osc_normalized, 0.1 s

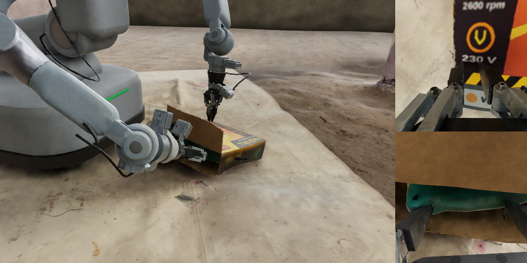R 366 -106 97, 18 86 -47, 98 -22 -2, 88. L 338 169 98, -8 -10 -99, -34 -93 12, 19. Camera 627 -885 532, -28 87 -41, 95 31 0

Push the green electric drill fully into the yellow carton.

[0.011, 0.022, -0.008, 0.007, -0.001, 0.013, -0.71, 0.007, -0.002, 0.018, 0.000, 0.000, 0.000, 0.61]
